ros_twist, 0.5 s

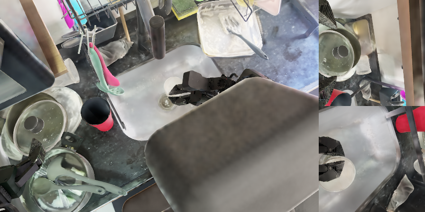R 362 -127 7, 47 48 -74, 80 -59 12, 8. L 379 324 230, 79 -23 -57, -27 -96 2, 95. Camera 90 72 890, 28 -15 -95, -48 -88 0

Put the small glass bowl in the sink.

right_twist: {linear: {x: 0.137, y: -0.149, z: -0.142}, angular: {x: 0.00, y: 0.00, z: -0.32}}
right_gripper: {position: 0.000}
left_twist: {linear: {x: 0.000, y: 0.000, z: 0.000}, angular: {x: 0.00, y: 0.00, z: 0.00}}
left_gripper: {position: 0.095}
